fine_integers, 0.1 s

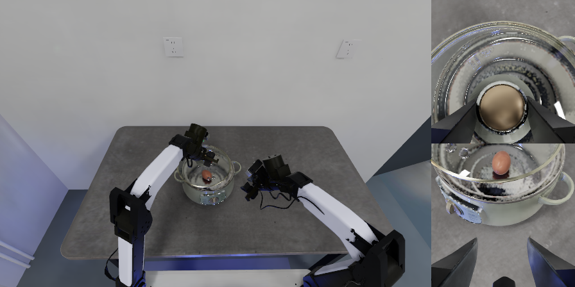R 328 -90 195, 44 50 -75, 75 -66 0, 45. L 450 78 210, 48 -25 -84, -47 -88 0, 45. Camera -120 52 884, 70 -3 -72, -2 -100 2
32827,-9050,19522,-24547,-11051,-9330,4496,44962,7835,21000,28055,-6981,8310,4497

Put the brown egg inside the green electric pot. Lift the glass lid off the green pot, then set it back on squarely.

31989,-9667,19590,-24006,-11329,-9546,4490,45590,5713,21569,27568,-6837,9278,3002
